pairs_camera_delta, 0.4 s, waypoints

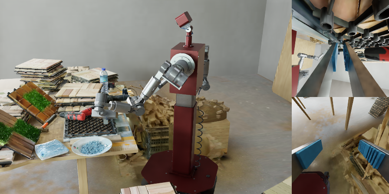R 13 -8 2708, -68 57 47, 35 -31 88, 74. L -236 127 2019, 6 19 98, -100 -3 7, 11. Base. Camera 868, 0 -94 -34

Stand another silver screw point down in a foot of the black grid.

R: position x=+0 y=+0 z=+1 rotation rx=+0.0 ry=+0.2 rz=-0.1 | L: position x=+2 y=-8 z=-7 rotation rx=+0.1 ry=+0.0 rz=-0.3 grip=-1 | base forward=+0 left=+0 turn_left=+0.0
